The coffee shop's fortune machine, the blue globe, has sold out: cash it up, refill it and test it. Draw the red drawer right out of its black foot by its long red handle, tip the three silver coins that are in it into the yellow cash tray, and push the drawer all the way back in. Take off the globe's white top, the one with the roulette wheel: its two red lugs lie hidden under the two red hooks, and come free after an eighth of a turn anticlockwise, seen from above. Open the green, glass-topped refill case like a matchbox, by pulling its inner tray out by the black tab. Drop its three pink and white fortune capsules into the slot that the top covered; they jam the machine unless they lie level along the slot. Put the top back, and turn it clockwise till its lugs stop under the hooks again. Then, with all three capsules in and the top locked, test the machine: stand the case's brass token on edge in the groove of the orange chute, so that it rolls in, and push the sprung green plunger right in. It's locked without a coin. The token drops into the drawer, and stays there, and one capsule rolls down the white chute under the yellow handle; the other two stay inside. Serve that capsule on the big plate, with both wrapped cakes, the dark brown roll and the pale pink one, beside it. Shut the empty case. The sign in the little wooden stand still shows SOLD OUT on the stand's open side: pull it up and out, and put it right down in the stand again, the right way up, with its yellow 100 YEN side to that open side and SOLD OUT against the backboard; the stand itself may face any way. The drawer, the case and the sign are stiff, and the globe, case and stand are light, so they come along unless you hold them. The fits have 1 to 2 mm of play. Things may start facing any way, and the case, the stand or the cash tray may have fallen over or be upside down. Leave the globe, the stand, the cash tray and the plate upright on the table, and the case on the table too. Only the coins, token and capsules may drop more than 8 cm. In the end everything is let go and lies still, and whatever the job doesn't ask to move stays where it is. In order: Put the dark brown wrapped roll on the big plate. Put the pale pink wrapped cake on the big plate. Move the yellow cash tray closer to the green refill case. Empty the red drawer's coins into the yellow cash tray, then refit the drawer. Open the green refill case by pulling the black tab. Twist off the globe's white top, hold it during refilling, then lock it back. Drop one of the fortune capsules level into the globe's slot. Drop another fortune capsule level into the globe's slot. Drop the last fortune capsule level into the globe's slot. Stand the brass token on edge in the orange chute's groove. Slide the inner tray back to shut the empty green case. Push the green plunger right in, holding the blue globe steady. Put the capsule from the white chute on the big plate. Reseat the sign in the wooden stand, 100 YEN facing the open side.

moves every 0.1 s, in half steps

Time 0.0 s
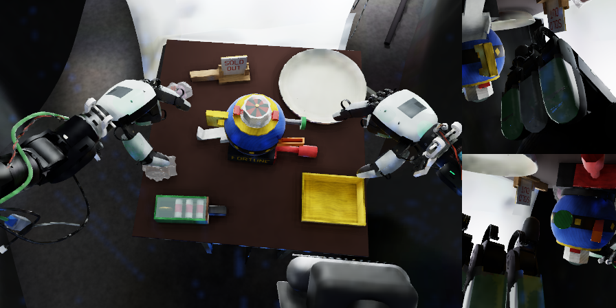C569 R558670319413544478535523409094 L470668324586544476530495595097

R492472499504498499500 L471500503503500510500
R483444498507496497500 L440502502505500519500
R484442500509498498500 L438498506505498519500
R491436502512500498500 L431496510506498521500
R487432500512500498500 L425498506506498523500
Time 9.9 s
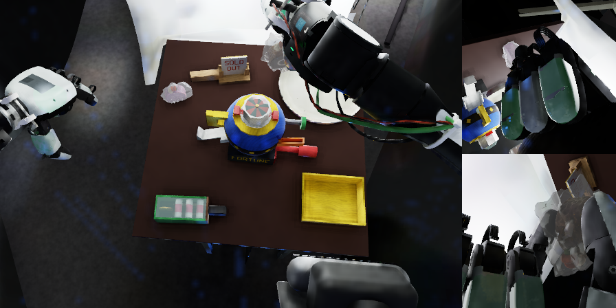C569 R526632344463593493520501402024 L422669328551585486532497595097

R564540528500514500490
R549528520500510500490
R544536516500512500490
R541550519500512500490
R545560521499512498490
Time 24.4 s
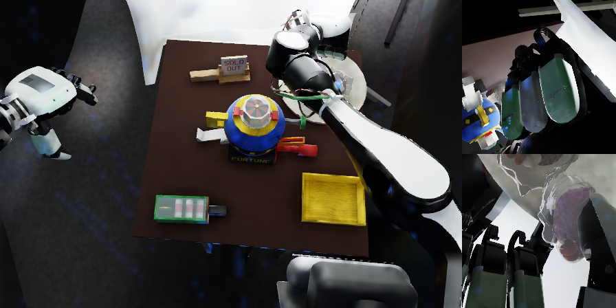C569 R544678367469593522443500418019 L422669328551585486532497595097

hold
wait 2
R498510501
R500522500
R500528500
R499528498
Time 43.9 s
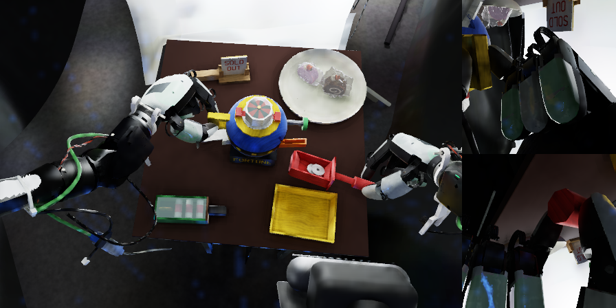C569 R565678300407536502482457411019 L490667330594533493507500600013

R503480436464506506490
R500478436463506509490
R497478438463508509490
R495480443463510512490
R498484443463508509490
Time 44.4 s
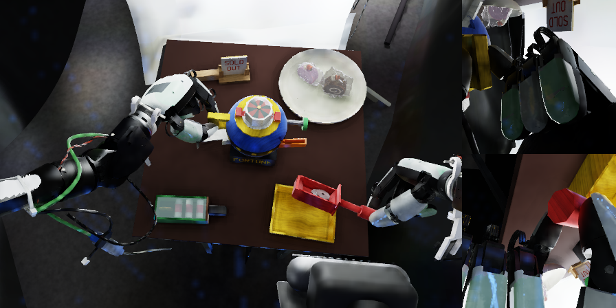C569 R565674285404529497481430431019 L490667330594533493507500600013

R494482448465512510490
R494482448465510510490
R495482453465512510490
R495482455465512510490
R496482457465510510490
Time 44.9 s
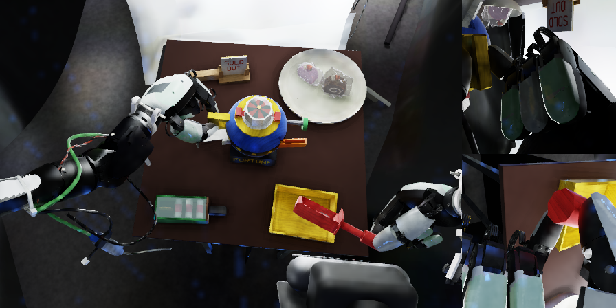C569 R564669273402520498483412456019 L490667330594533493507500600013

R495482458465510510490
R494484464462510510490
R493484469462510510490
R493488482463510512490
R492492491463510512490
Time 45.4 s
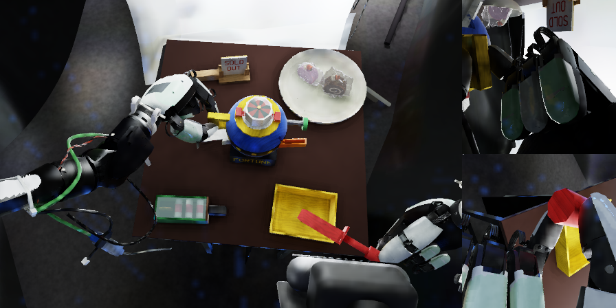C569 R563665266401512503488402487019 L490667330594533493507500600013

R492494499463510512490
R490494500462508513490
R490494503462508513490
R491494505462508513490
R492494506462508513490
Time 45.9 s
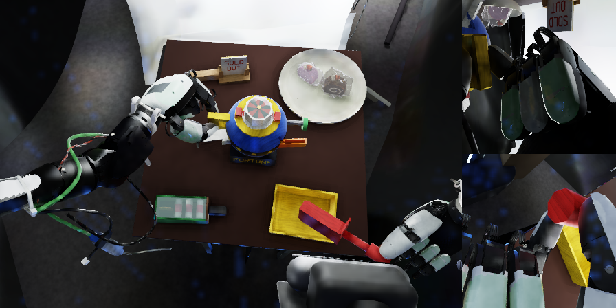C569 R563663267401505510497402518019 L490667330594533493507500600013

R492496506462508513490
R492496509463508512490
R492496509462506513490
R492496509462506513490
R493498511463506512490
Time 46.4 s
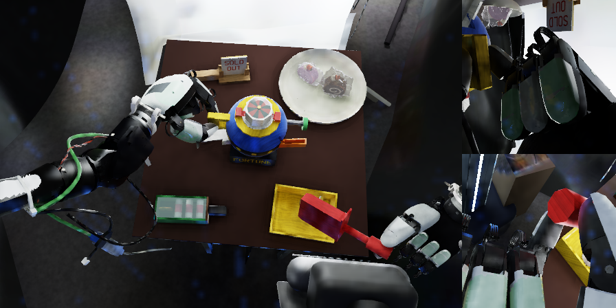C569 R563661270401501517507412547019 L490667330594533493507500600013

R492500509466506512490
R493500508469506509490
R494502505479502506490
R496502501493500503490
R494502499
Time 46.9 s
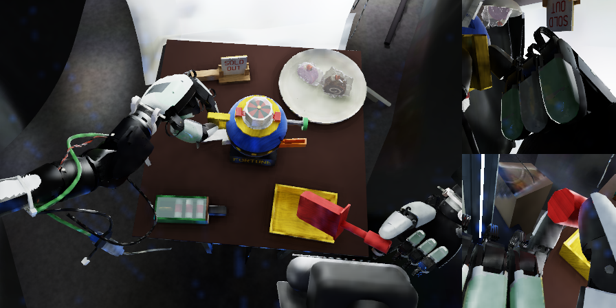C569 R562661272402500520513421560019 L490667330594533493507500600013

R496500498
R496498498
R497498500
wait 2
R496498498
R496498498
hold
R498500494512496498490
R498502488526492494490
R500502487535492492490
R503498487537492491490
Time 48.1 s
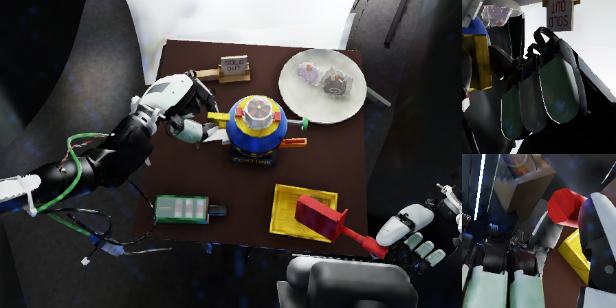C569 R562663269401501515507412547019 L490667330594533493507500600013

R504500489538492490490
R504500489539492491490
R502502490538492490490
R504502492538492490490
R505502493538492490490
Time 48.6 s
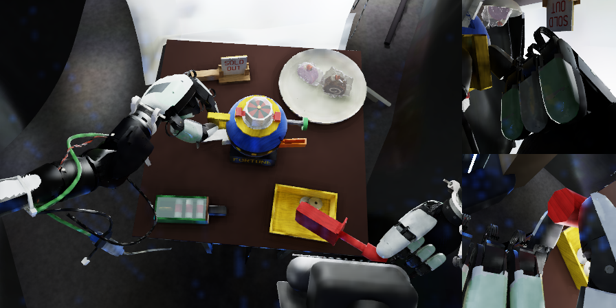C569 R562665267400505508497402517019 L490667330594533493507500600013

R505502493540492489490
R505502493540492489490
R505502496538492490490
R507504502537492488490
R506506508537492488490
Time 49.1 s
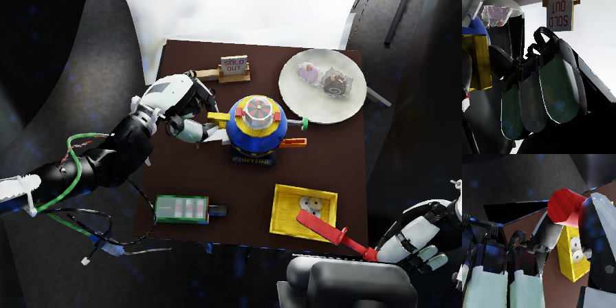C569 R563667266401512502487402485019 L490667330594533493507500600013

R505508519538490490490
R503510529538492490490
R503514539539492491490
R504514543539490491490
R504514546537490491490
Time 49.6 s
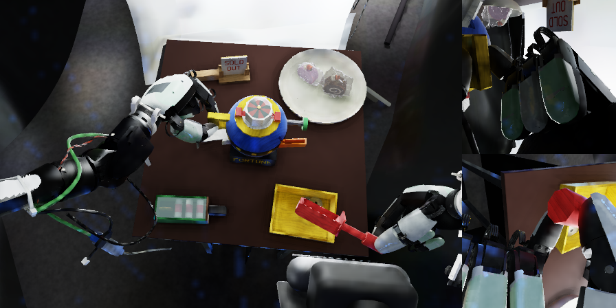C569 R564670274402521498482413454019 L490667330594533493507500600013

R502514547537490491490
R502514550537490491490
R501514553538490490490
R501514556538490490490
R497514557537490491490
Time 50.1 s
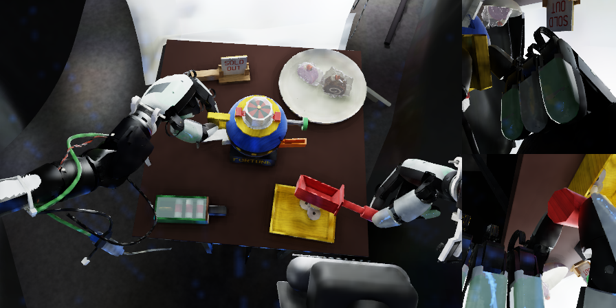C569 R566673287405530498480434427019 L490667330594533493507500600013

R496516559538492493490
R495518563538492493490
R495516563536494494490
R495516563536492494490
R499522562535490490490
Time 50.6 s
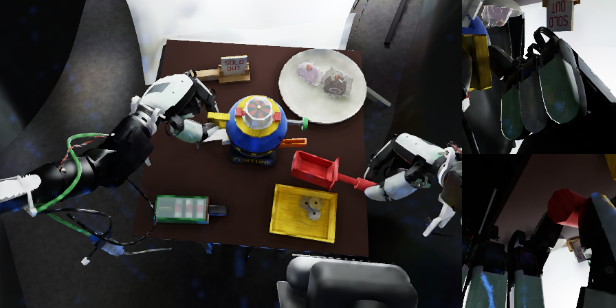C569 R566677302407537503482462409019 L490667330594533493507500600013

R502528560536486487490
R500530557532486489490
R498534555531484488490
R492532550530484489490
R484530547528486490490
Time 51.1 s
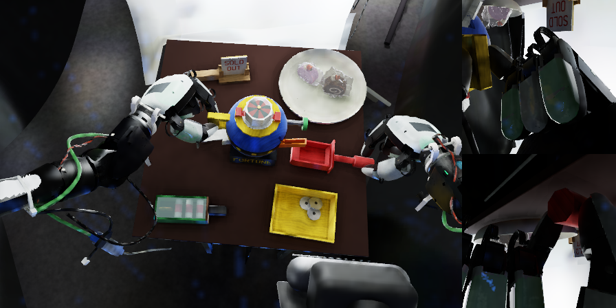C569 R568683315412548503491490401019 L490667330594533493507500600013

R469522532518490493490
R457512519509494498490
R453502509
R457498504
R472500500
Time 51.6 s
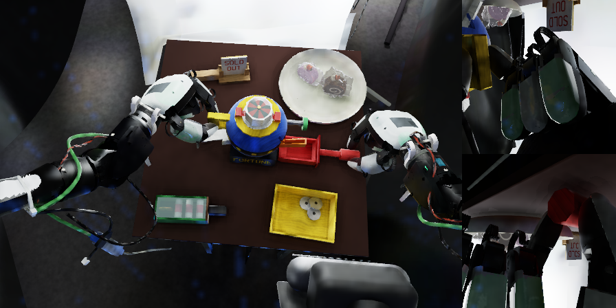C569 R562685319414551503495497400019 L490667330594533493507500600013

R474498500
R478498502
R476498502
R480500501
R483498501
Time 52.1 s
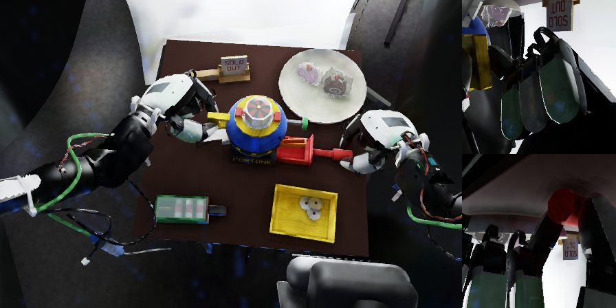C569 R558685320414551503494497400019 L490667330594533494507500600013

R480498501
R476498502
R476500502
R482500499
R489500499
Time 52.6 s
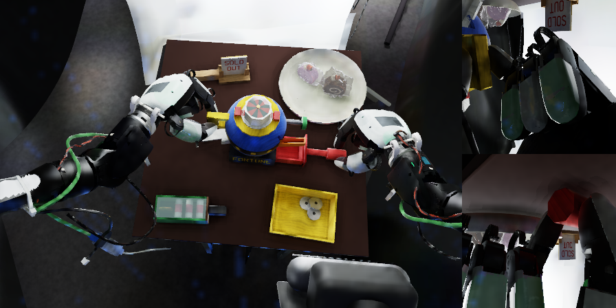C569 R555685320414550503495497400019 L489667330594534494507500600013

R494498499
R496498501
R496498501
R496498501
R496498501
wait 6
R476502502
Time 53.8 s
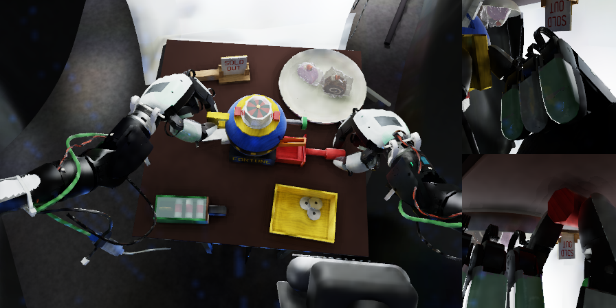C569 R555685320414551503495497400019 L489667330594534494507500600013

R453504505
R433504503 L506500498
R430504502498500507490 L509500498
R445502498498500507490 L509500498
R442502495496498508490 L513500494
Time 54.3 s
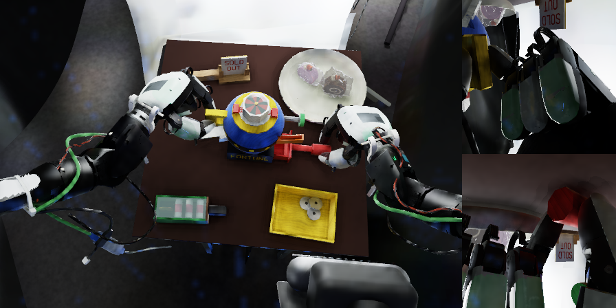C569 R547686323415552506492499400019 L488667331594535496505498600013

R443502492498496507490 L521502491
R451502493498496507490 L521502491
R455504492497496505490 L522502490
R460504491497496503490 L523504487
R461502490498494504490 L523504487
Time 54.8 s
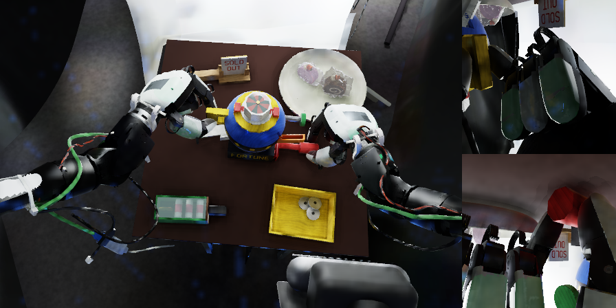C569 R541686324414551507491499400018 L489666332594535497504498600013

R460502489497494505490 L524504486496504498490
R463504489495494504490 L524504486496504498490
R467504488497494505490 L529504485496504498490
R467504488495494507490 L530504483495506497490
R469504487495494507490 L531504481495506497490
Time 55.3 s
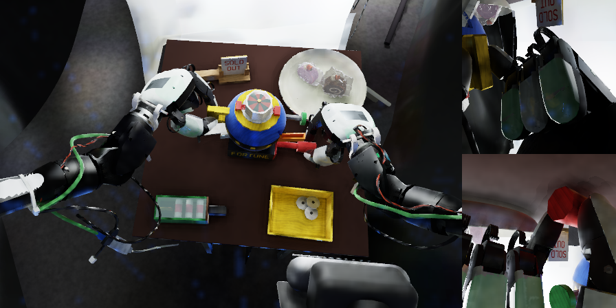C569 R540686324415552508491500400018 L489666333593536499503497600013

R467502485495494507490 L529506482495506497490
R467504485497494505490 L529506479493506495490
R467504485497494505490 L529506479493508495490
R467504485495492507490 L528506480493508495490
R467504485495492507490 L528508480493506495490
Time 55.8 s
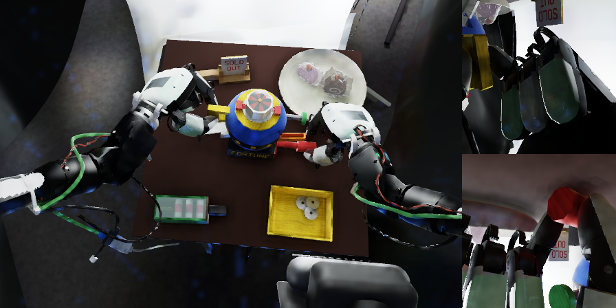C569 R540686324415552508490500400018 L490666333593536499503496600013

R469502484497492505490 L528508477493506495490
R469502484497492505490 L528508477495506497490
R469504484495494507490 L528508477493508498490
R469504484495494507490 L528508477493508498490
R469502484495492507490 L528508477492508496490
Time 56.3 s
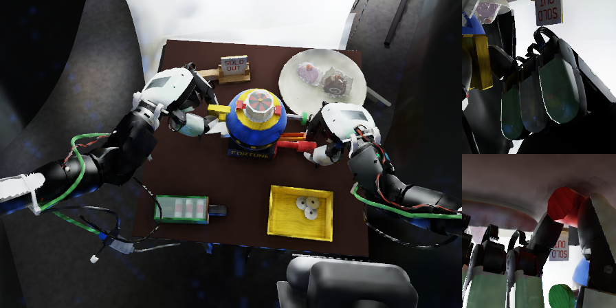C569 R540686324415552508490500400018 L490666333593536499503496600013

R468504482495492507490 L528508477492508496490
R469504484497492505490 L526508479492508496490
R479504483495492504490 L517508479493506495490
R491504482495492504490 L507508479493506495490
R488502482494494505533 L507508479493506498530
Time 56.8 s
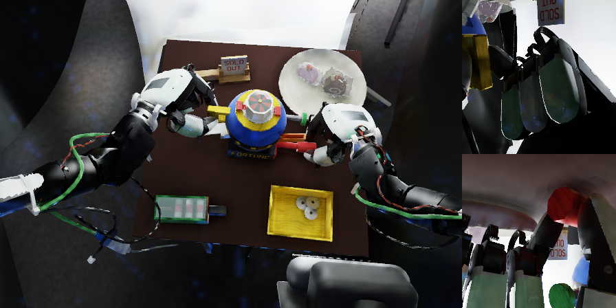C569 R540686324414551507492499400019 L490666332594534498503497600014

R487504484495494504533 L509508482494506499530
R487504487497496503525 L509508485496506501522
R498504494499498498516 L504506492497502503513
R500504497499500498510 L502506496498502501509
R502502499500500500507 L503504495497502500506
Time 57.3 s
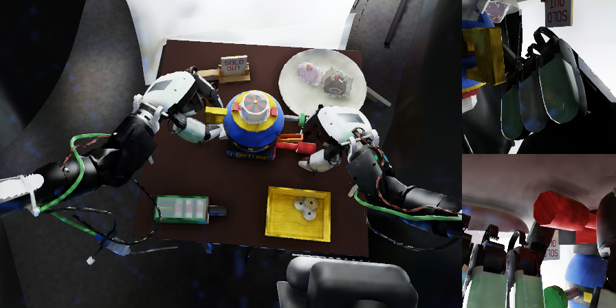C569 R538686322413549504494498400040 L491666331594533495505499600032

R500502497498498501506 L501506494498502501505
R502502499499498498505 L501506494498502501505
R503504497499500498505 L501506494497502503505
R503502500500500500505 L489484496498504501500
R504502499500500500505 L475462497500506503500
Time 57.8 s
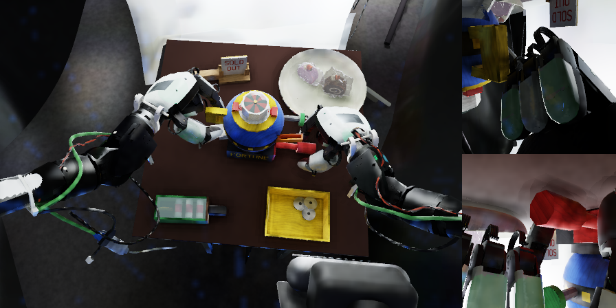C569 R537685322413548503495497400041 L491664330594533492508500600033

R517494499499500498505 L466452496505512509507
R533488496 L466450496507518512507
R541482500 L468466479501522514510
R545482502 L467480468497524518509
R532488502 L462490456484516515510
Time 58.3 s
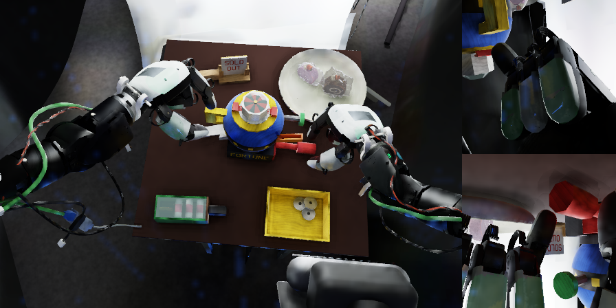C569 R543683322412548503495497400041 L486655325588541477525500597038

R517496499 L460492453474506513509
R507500497 L460496453467496506511
R503502497 L464498455463490502509
L465502454463488502511
R504502499 L466504451461486503509
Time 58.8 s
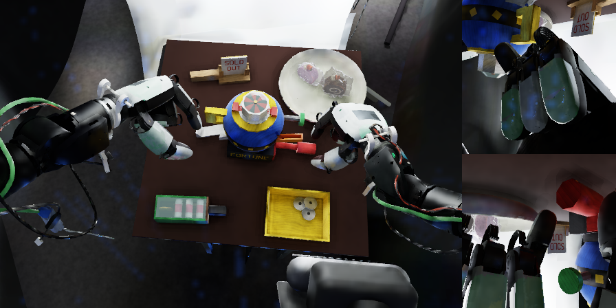C569 R544682322413549504494497400041 L479654314590533470521529593046

R504502499 L462506446473490514511
R504502499 L457506440482494525510
R503502497 L461504442494498531511
R504502499 L465502444502498532509
R504502499 L470504450508498532511
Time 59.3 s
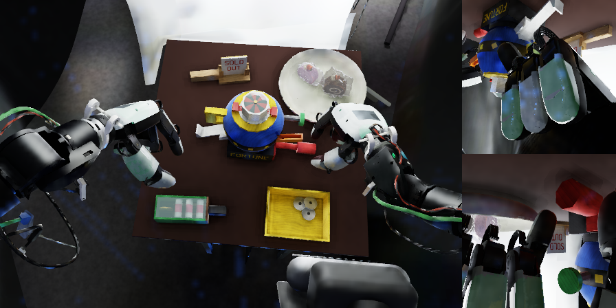C569 R544682322413548503494497400041 L472655302583548471509539591054

R504502499 L474508452510498535509
R504502499 L476514458512498537511
R504502499 L481516461513500538509
R504502499 L485522466513502538510
R504502499 L491526469513504538509
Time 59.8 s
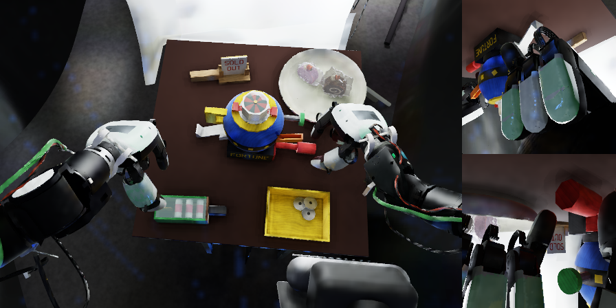C569 R544682321413549503495497400041 L467658295565574481497528596062

L493534472513508538507
L497538474513510538506
L500546477513512538505
L502552480514514537505
L506552482512516531505
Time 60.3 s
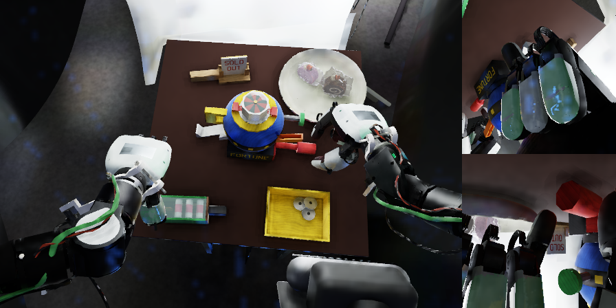C569 R544682321413549503495497400041 L465666293540591491496511599064

L506548482509514521500
L506540485507510515500
L498530488503506513500
L501524492505504509500
L501520494505502506500
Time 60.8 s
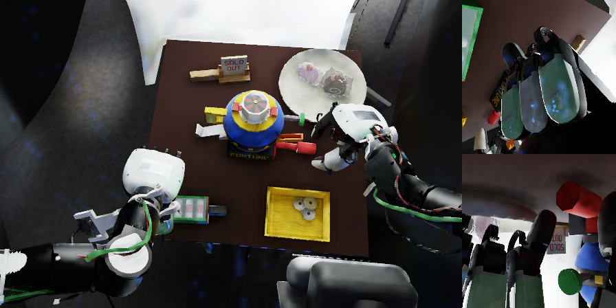C569 R544682321413549503495497400041 L466673291530595495502504600064

L496520495506502508500
L497520497505502506500
L497520497505504506500
L497518497505502506500
L495512497
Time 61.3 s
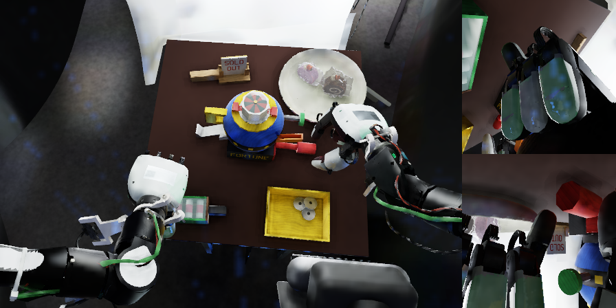C569 R544682321413549503495497400041 L466676291527596499504499600064

L496508495
L496504498
L496502501
L496500501
L496500501
L496500501
L496500501
L496500501
L496500501
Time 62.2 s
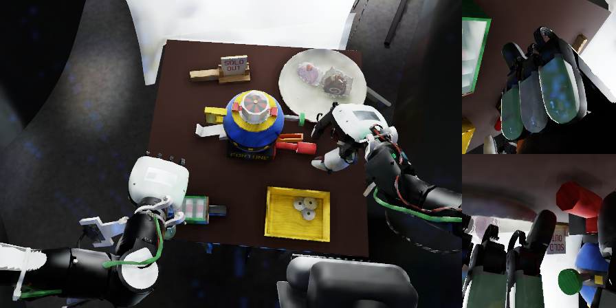C569 R544682321413549503495497400042 L466677291526596500504499600064

hold
hold
R511472494503492500500 L494518499
R521446488504484502500 L490532500
R526454494504490499500 L490528498
R536450497505494496500 L497524497
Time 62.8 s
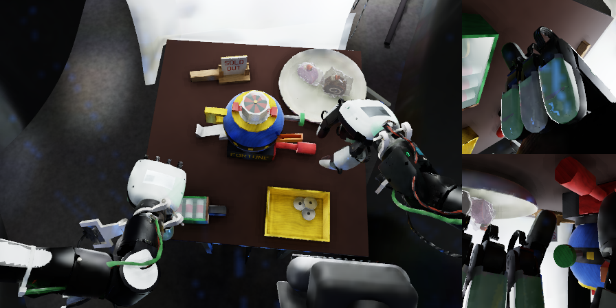C569 R546675320412548497502498400042 L465681291526597500504499600064

R532438489503492500500 L504524499
R528436487503492500500 L506526498
R535434490501498504500 L505516496499500498460
R533430486496504511500 L503508497499500498460
R534436488496504508500 L502502499500500500469
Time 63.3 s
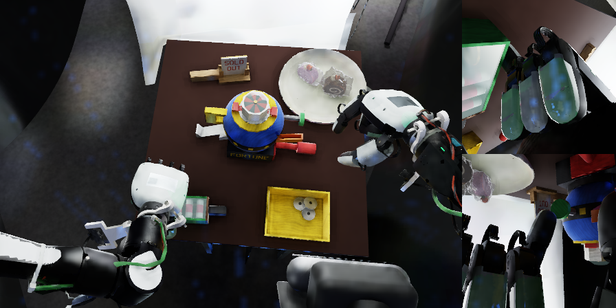C569 R551661316409542493506496400042 L466685291527596500503499600047

R522442485493510516500 L500500500500500500479
R509448480485512523500 L500500500500500500479
R485460471477508526500 L500500500500500500479
R468468469476506527500
R448482467477496519500
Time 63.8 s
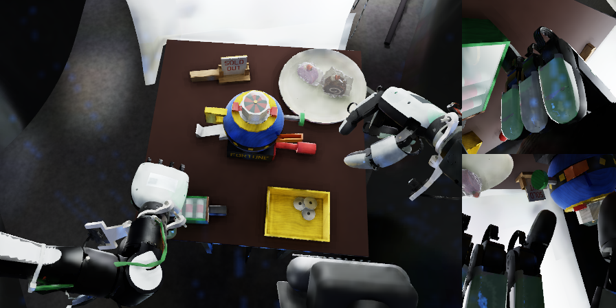C569 R549650310402521495501480402042 L466685291527596500503499600047

R436494465481488508500
R437500469486484501500
R432502467491478495496 L498484501
R427498466491478492500 L498466501
R431498468494480492500 L500460503
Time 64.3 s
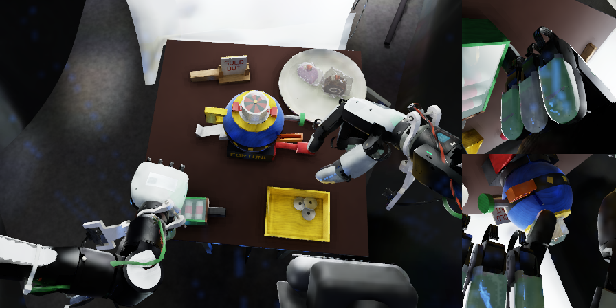C569 R535650303404520481512468406042 L466682290526597498504501600047

R430498467498480488500 L497466513504506499490
R426498465497480484500 L494476518503510500490
R430498467500480484500 L489480519503510500490
R426498465502482483500 L486492527503514500490
R424500463504484479500 L482502532503520500490
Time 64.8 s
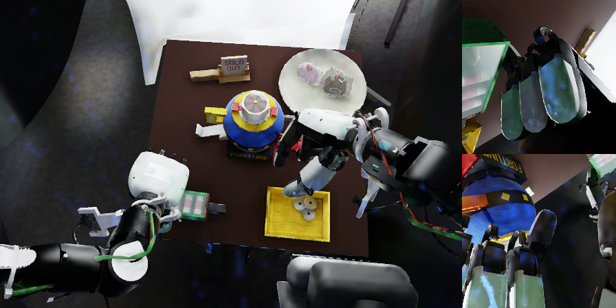C569 R520650296410532471517464408042 L466678294527596496515500599047

R426498462507482479500 L479508532501520502490
R422506463510486477500 L475514530501516504490
R420514464513490474500 L477518529503516503490
R432514467511488476500 L482516522501512502490
R437528473511494478500 L484520515501506504490
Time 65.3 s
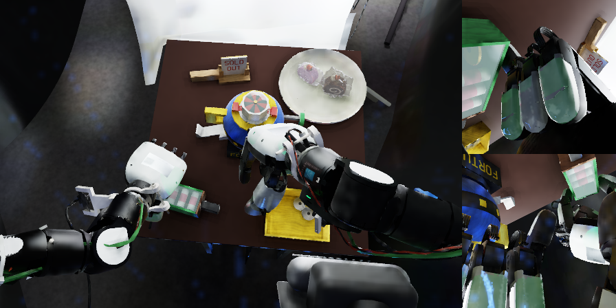C569 R505652290419551471514468406042 L463682299526596492529500596047

R439546482514504476500 L490524510
R456542484511502478500 L497518505501502502490
R459548484509504482500 L502510499
R462562494512514486500 L502504499
R472560497510512487500
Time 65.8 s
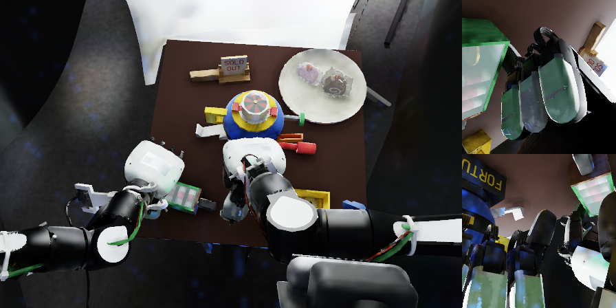C569 R498664290425564487498478403042 L461685300525597493529499596047

R474556493508508491500
R476550499509510495500
R481544502507510497500
R483538498505508496500
R487522497
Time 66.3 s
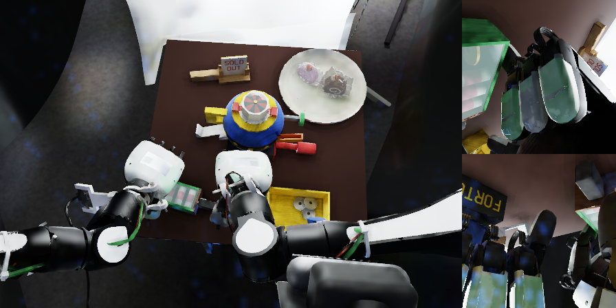C569 R494674291426567498488484402042 L461685300525597493529499596047

R489518499
R490518500502502499500
R493518501
R492516499500502497500
R491516502
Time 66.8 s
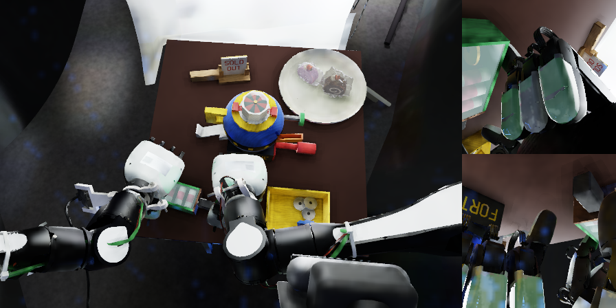C569 R493678292427569500486485402042 L461685300525597493529499596047

R491516502500502500500
R493514501
R494508499
R496504498
R496500498
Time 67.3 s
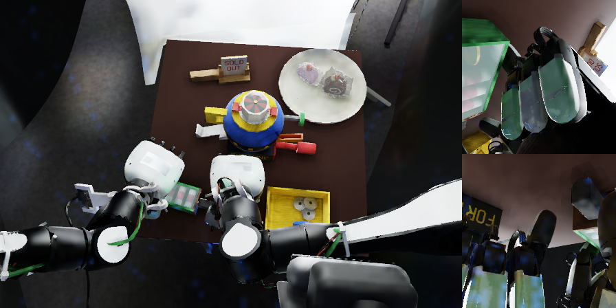C569 R492680292427569501485485402042 L461685300525597493529499596047

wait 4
R487514503500502500500
R479526506
R474532503
R472530500
R480518498499500498460
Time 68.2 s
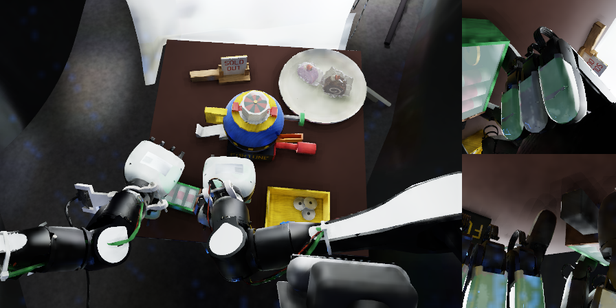C569 R488685293427569502484486402034 L461685300525597493529499596047

R487506497500500500460
R495500497500500500477
R498500501500500500488 L503502497
R498500501500500500488
R498500501500500500488
R527500492 L499502498
R555500482 L496502501
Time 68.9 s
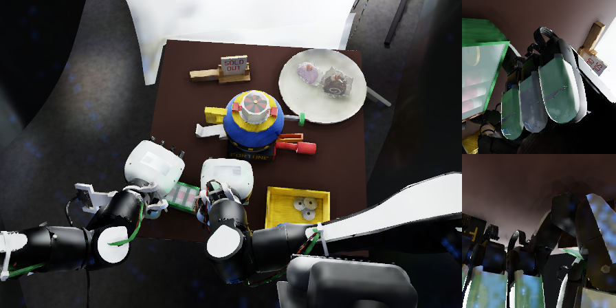C569 R489686292427568502483486402015 L462685301525597494530499595047

R578500476 L493502501
R585500475 L488502502
R567500482 L487502503
R566500483 L488502502
R570500482 L488502502
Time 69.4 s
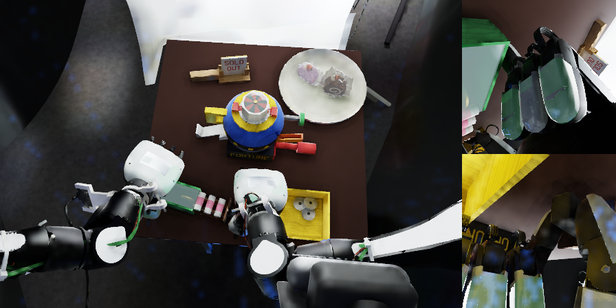C569 R504686287427568503484486402015 L462685301526596493530499595047

R556500486 L488502502
R548500490 L488502502
R547502488 L488502502
R531502493 L494502499
R510500500 L500502497
